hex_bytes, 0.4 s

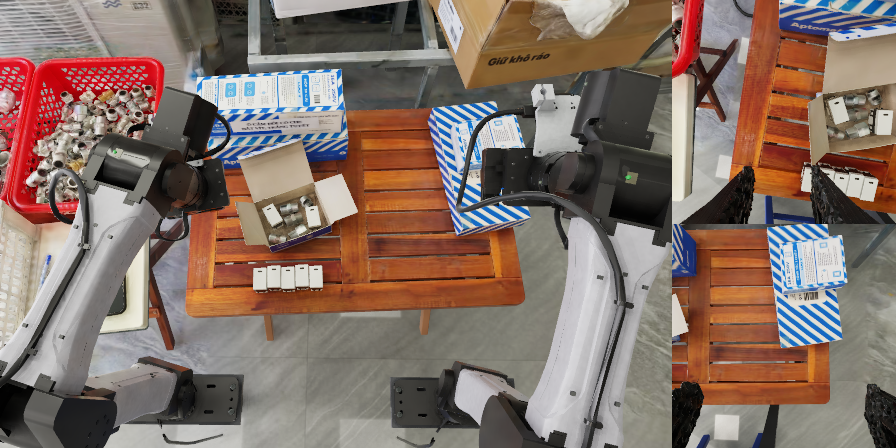R 247 584 288, -1 88 47, 100 1 1, 94. L -195 684 304, -5 95 32, 98 -2 20, 35. Camera 900, 1 94 35, 100 -1 0

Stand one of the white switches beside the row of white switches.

8008008008008008000007049F99E687C7766E7A41
